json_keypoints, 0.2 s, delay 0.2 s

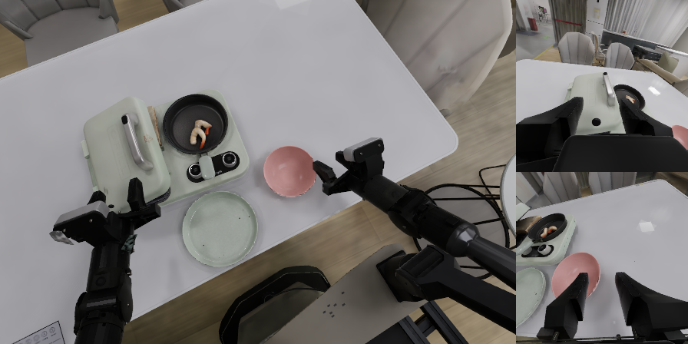R 286 -252 110, 79 11 -60, -1 -98 -19, 41. L 399 169 215, 90 -27 -34, -23 -96 15, 54. Camera 156 4 775, 27 -14 -95, -47 -88 0
{"right": {"points": [190.9, -265.4, 181.8, 286.3, -222.1, 115.9, 286.0, -281.7, 104.2]}, "left": {"points": [291.0, 200.6, 256.0, 390.8, 133.1, 220.7, 407.7, 204.5, 209.8]}}

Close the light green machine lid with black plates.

{"done": true}
